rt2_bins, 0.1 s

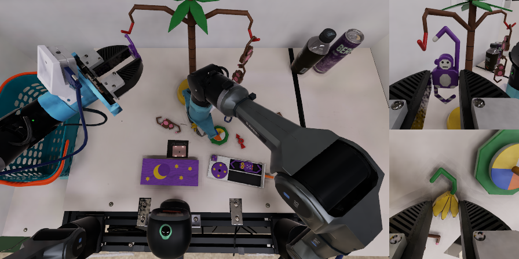R 317 -26 18, -6 9 -99, -86 -51 1, 30. L 391 114 262, 67 -75 -4, -75 -67 -1, 30. Camera 140 -27 583, 28 1 -96, 1 -100 -1

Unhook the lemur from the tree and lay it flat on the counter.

0 128 128 128 128 128 128 186 128 128 128 128 128 128 185
